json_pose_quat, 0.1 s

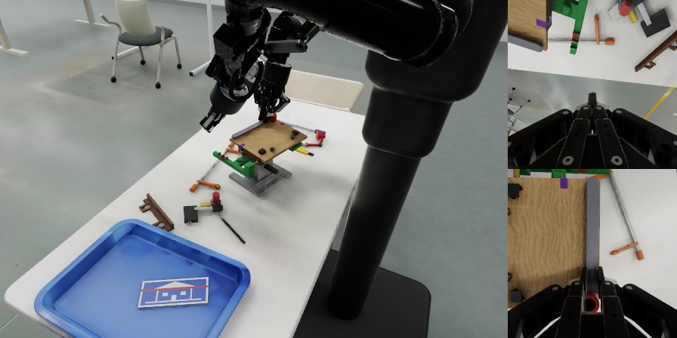R 382 -17 164, 13 24 -96, 97 -24 7, 16. L 418 202 228, 56 -12 -82, -4 98 -17, 0. Camera -76 807 677, 41 -69 -60, -86 -52 1
{"right": {"position": [0.382, -0.017, 0.164], "rotation": [0.054, -0.777, -0.615, -0.125], "gripper": 0.016}, "left": {"position": [0.418, 0.202, 0.228], "rotation": [0.293, -0.044, 0.952, -0.077], "gripper": 0.000}}

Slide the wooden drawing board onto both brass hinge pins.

{"right": {"position": [0.383, -0.012, 0.166], "rotation": [0.060, -0.772, -0.620, -0.125], "gripper": 0.000}}
